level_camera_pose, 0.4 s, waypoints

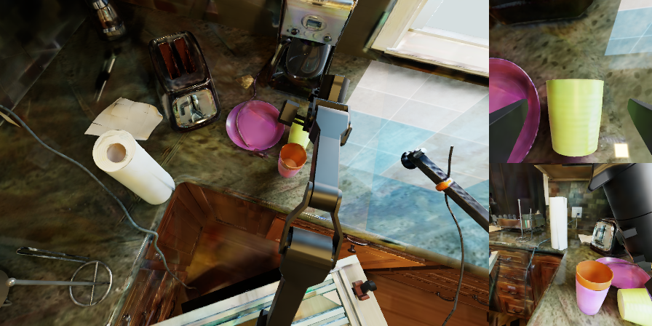R 185 655 402, 6 85 53, 93 15 -33, 86. Camera 758, 0 92 39, 100 0 0
R546664351506585553593515467086

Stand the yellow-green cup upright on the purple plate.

R545680355506585553593514467086
